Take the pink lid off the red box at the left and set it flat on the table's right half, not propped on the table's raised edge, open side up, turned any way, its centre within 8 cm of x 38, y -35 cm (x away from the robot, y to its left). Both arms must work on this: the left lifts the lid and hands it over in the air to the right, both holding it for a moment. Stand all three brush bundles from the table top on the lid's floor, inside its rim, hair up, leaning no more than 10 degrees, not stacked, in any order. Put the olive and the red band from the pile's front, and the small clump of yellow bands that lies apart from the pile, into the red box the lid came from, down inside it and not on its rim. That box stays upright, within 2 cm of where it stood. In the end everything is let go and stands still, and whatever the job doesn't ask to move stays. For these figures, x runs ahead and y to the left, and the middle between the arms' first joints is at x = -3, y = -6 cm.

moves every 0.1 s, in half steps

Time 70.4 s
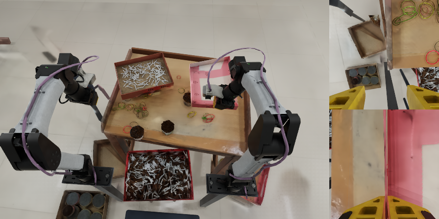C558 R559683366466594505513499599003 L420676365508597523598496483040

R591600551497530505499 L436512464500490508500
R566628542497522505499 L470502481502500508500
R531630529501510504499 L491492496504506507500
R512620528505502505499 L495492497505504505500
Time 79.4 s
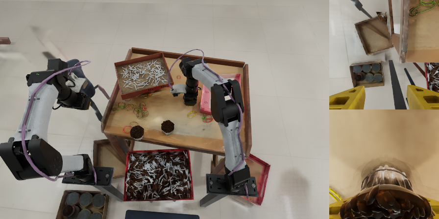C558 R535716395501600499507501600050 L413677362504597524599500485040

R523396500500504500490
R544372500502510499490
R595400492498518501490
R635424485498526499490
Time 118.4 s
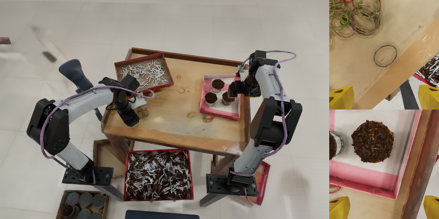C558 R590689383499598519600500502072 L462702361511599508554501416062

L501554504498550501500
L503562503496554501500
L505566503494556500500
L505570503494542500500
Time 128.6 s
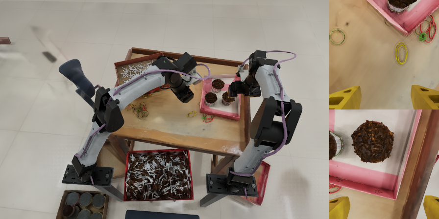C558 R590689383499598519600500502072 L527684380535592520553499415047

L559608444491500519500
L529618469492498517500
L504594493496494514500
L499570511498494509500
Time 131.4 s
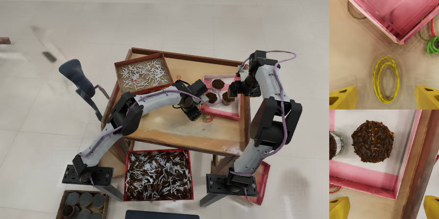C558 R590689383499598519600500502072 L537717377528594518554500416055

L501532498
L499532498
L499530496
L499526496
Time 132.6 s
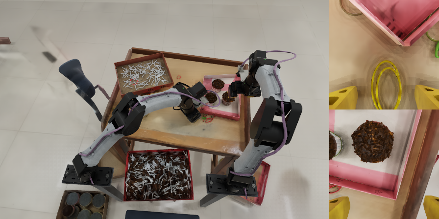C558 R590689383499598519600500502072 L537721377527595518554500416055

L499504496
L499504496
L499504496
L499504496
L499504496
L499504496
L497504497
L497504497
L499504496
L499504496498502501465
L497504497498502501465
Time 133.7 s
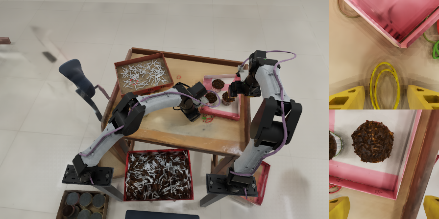C558 R590689383499598519600500502072 L538721377529594517553499415034

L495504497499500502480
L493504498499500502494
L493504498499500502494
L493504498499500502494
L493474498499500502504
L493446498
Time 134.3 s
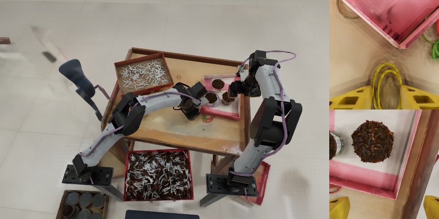C558 R590689383499598519600500502072 L537721377528594517553499415027

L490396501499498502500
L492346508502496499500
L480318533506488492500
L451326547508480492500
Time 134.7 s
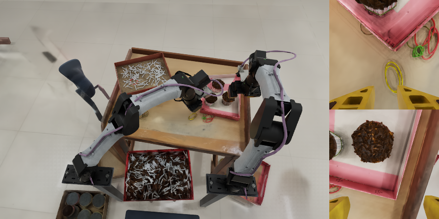C558 R590689383499598519600500502072 L538701379531593519554500416021

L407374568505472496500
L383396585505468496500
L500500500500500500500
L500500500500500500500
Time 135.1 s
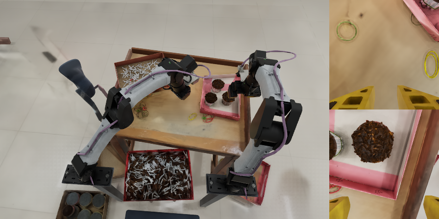C558 R590689383499598519600500502072 L525697390524594522564501423021

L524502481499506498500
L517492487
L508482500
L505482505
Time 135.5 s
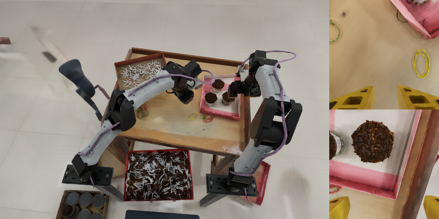C558 R590689383499598519600500502072 L528699386524595520561501421021

L504480505
L518494489503498495535
L530508475503498495535
L544524458502498493520
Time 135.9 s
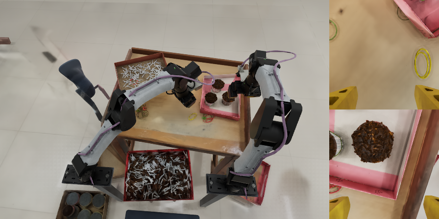C558 R590689383499598519600500502072 L528702385523596518561501421055

L558524446504498491500
L567518444507498488500
L568510454508496485500
L554514477510494485500
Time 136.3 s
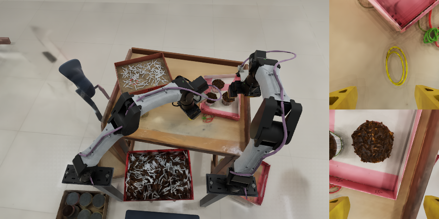C558 R590689383499598519600500502072 L535712375523596516559499420055

L538522494511492487500
L524512504509492489500
L521490509509494489500
L524472510509496489500
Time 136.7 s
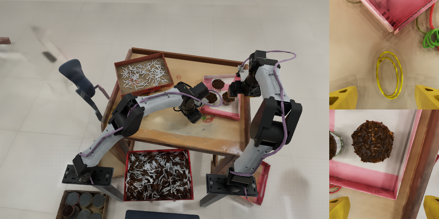C558 R590689383499598519600500502072 L536718374524596517561499421055

L521470509507496490500
L516472506506496492500
L516472506506496492500
L516472504506498492500
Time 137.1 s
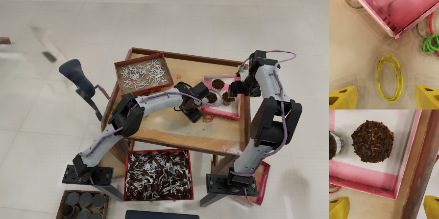C558 R590689383499598519600500502072 L537717374524595518562499421055

L513474503507498494500
L513476501505500495500
L509476502505500495500
L505480503
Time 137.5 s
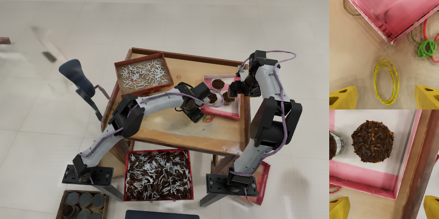C558 R590689383499598519600500502072 L538716374526594520562500422055

L501484504
L499486502
L498492501
hold
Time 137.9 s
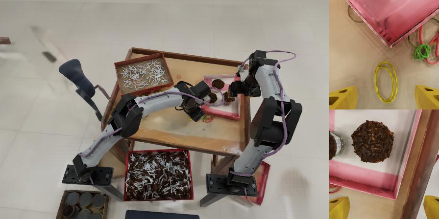C558 R590689383499598519600500502072 L539713375528594521562499422055

L496506499
L496508499
L496506499
L496508499
L496506499
L498506499
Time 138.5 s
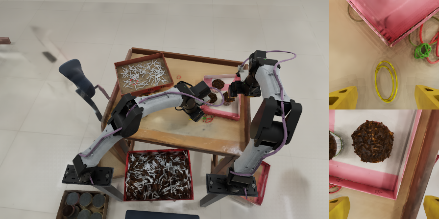C558 R590689383499598519600500502072 L539714375528594521562499422055

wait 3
L495512497497494505500
L492522494496488507500
L492530494496490507500
L496538493496492507500
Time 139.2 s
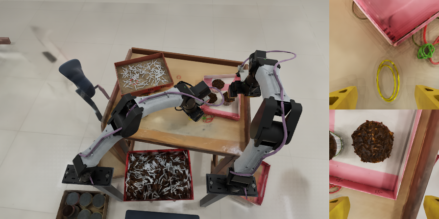C558 R590689383499598519600500502072 L538714375526594522565500424055

L498544492496496507500
L497552490496498507500
L497556490496500507500
L497560490496500507500
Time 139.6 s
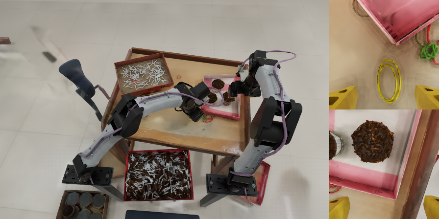C558 R590689383499598519600500502072 L538715375526594522566500425055

L500556492495500505500
L502552493497500505500
L502552491495500505500
L500552492495500505500
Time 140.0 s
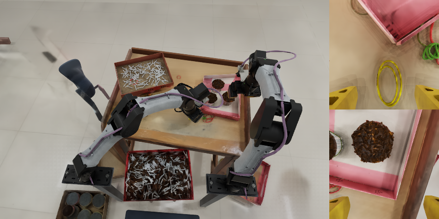C558 R590689383499598519600500502072 L538717375526594523566500425055

L500550492495500505500
L499550490496500507500
L499546490496500507500
L500544492496500507500
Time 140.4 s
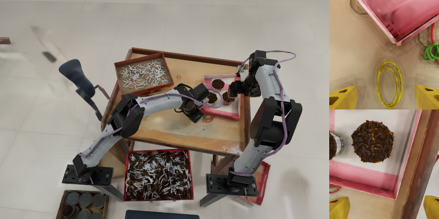C558 R590689383499598519600500502072 L538717375526594523566500425055

L500544492496500507500
L500540492495500505500
L501526496
L501516498
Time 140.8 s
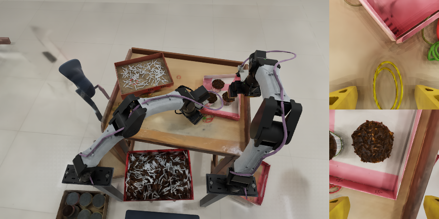C558 R590689383499598519600500502072 L538721374524595521566500425055

L499514498
L499514496
L499514496
L497514497
L497514497
L497514497
L497514497
L497514497
L497514497
L497514497499500502464
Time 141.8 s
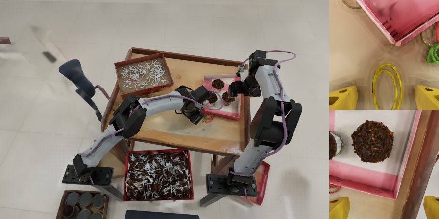C558 R590689383499598519600500502072 L538721374525594522566500425047

L497514497499500502464
L493514496497500505480
L488508493497500505493
L488508495497500505493
L488508495497500505493
L488508495497500505490
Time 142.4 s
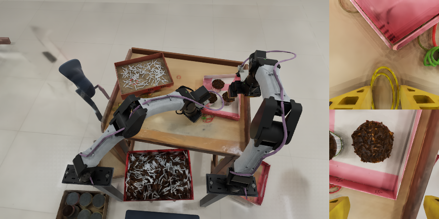C558 R590689383499598519600500502072 L539721374526594522566500425027

L488508495497500505490
L488508495497500505504
L488508495497500505500
L488508495497500505490
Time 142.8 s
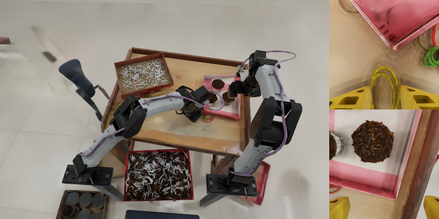C558 R590689383499598519600500502072 L539721374526594522566500425027

L488508493497500505490
L488508495497500505504
L488508495497500505500
L488508495497500505490
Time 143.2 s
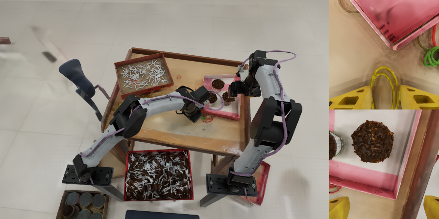C558 R590689383499598519600500502072 L539721374526594522566500425027

L488508495497500505490
L488508495497500505504
L488508495497500505500
L488508495497500505490
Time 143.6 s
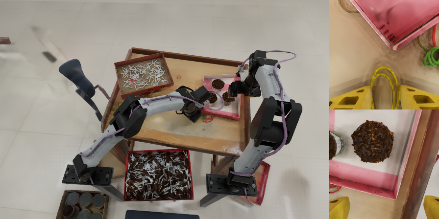C558 R590689383499598519600500502072 L539721374526594522566500425027

L491500496497500505490
L493494496497500505504
L493486496497500505500
L491478496497500505490
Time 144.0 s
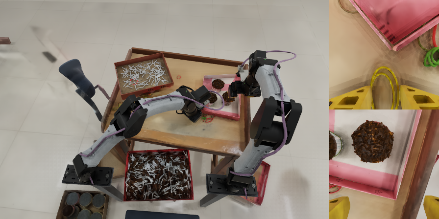C558 R590689383499598519600500502072 L539721375525594522566500425027

L491466496
L491454496497500503504
L491454496
L493456496500500500490
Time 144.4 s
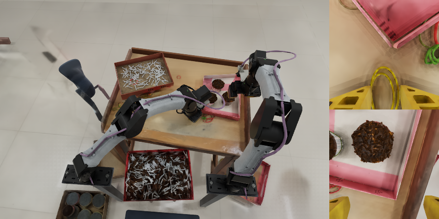C558 R590689383499598519600500502072 L539721374522595520566500425027

L496456499
L498456501501500498504
L498456501
L498456501501500498490
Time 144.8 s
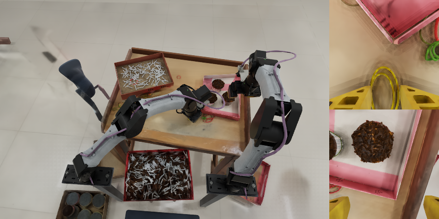C558 R590689383499598519600500502072 L538720374521596520566501425027

L501458502
L503462503503500495504
L505464505504500493500
L507466504504500493490
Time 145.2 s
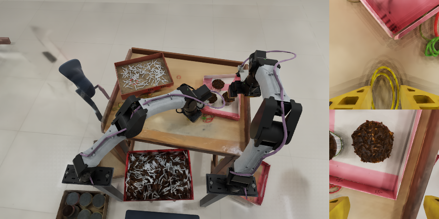C558 R590689383499598519600500502072 L537720373520596519566501425027

L507468504504500493490
L505472505504500493504
L505482503
L502496501501500498490
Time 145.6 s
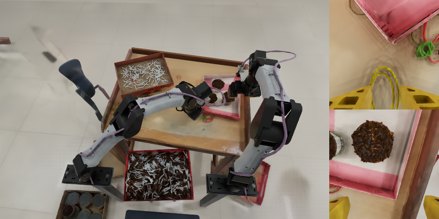C558 R590689383499598519600500502072 L538714374524595521566500425027

L500510500
L498516499499500502504
L498516499
L498512501499500502490
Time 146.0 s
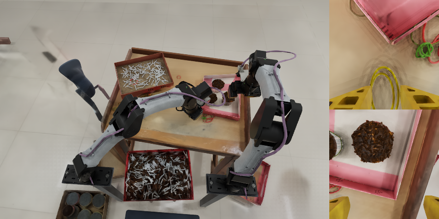C558 R590689383499598519600500502072 L538714374524595521566500425027

L498512501
L498512501499500502504
L498512501
L498510501499500502490
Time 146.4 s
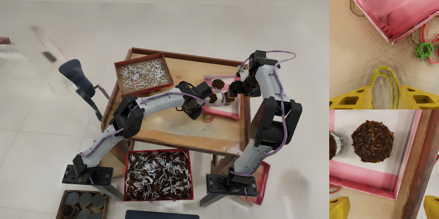C558 R590689383499598519600500502072 L538714374524595521566500425027

L498510501
L498484501500500500504
L498458501
L487412512503496497490
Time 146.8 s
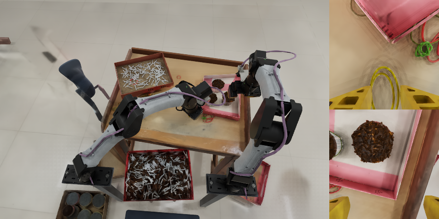C558 R590689383499598519600500502072 L539712374524595521566500425027

L476374525505492495490
L443372549507486494504
L412374572509478493500
L382396598511470495490
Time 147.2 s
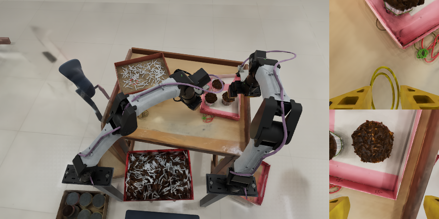C558 R590689383499598519600500502072 L533697381527593526570499429027

L373410610513468494490
L376430612515468494504
L386440611516468491500
L390442612518470491490
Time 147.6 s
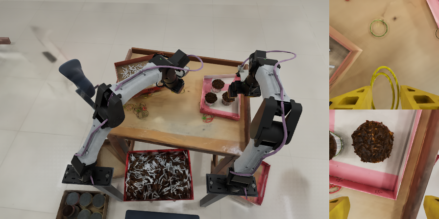C558 R590689383499598519600500502072 L513690399523592533583500444027

L391436616520472488490
L393446615520474490504
L393460613518478491500
L419498587517486493490
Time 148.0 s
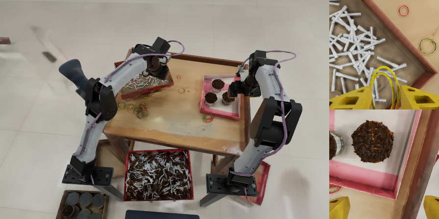C558 R590689383499598519600500502072 L498688415520589540590500457027

L445534561513494494490
L476552532509500495504
L501542518511504495500
L514500519516504491490
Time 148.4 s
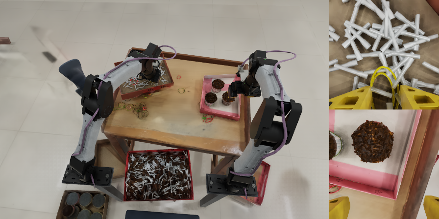C558 R590689383499598519600500502072 L488700421516590541592501462027

L514478519516504491490
L512476513512504492504
L509476510509504493500
L508476506507504496490
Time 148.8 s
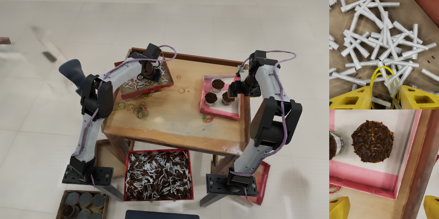C558 R590689383499598519600500502072 L489700422518588544592501462027

L505476505507504496490
L503478503505504496504
L502480501505502496500
L502480501503502497490
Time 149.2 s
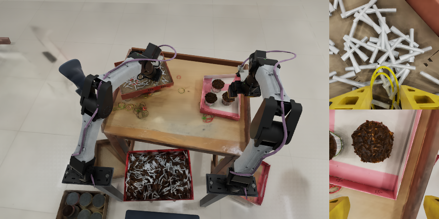C558 R590689383499598519600500502072 L490700423519587545592501460027

L500484500
L500492500500500500504
hold
L498498501500500500490
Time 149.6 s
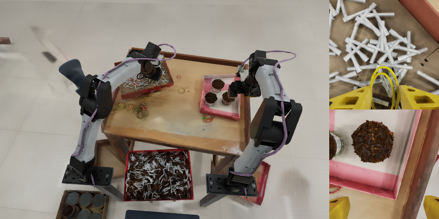C558 R590689383499598519600500502072 L490698423520586546592500460027

hold
L498498501500500500523
L500498500500500500523
L500500500500500500516
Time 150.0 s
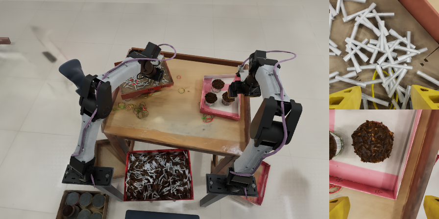C558 R590689383499598519600500502072 L490698423520586546592500460047

hold
hold
hold
L497474497498498501500
L496448495
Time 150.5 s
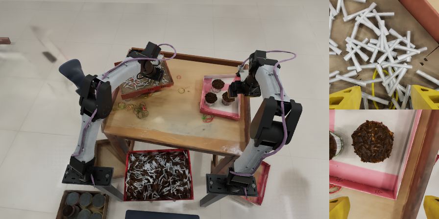C558 R590689383499598519600500502072 L490696423520587546592500460047

L482422480494492500500
L464416462490486501500
L443426437480482503500
L433432425476478503500
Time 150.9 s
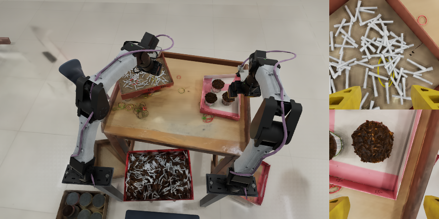C558 R590689383499598519600500502072 L487682418519587545593499462047

L434444427478478502500
L434456434480480502500
L452482455484484502500
L469506471485490504500
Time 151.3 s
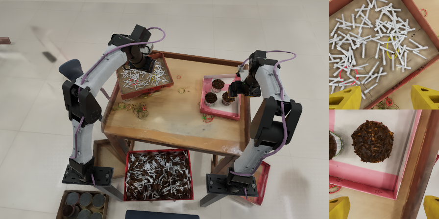C558 R590689383499598519600500502072 L480670411518588543595496468047

L483528484485492504500
L489534491487494504500
L491532496488494503500
L491530498490494503500
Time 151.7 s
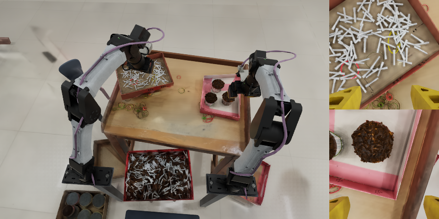C558 R590689383499598519600500502072 L478670409517590541595496470047

L492530500491494505500
L496528501493496504500
L498526501495498504500
L499522502
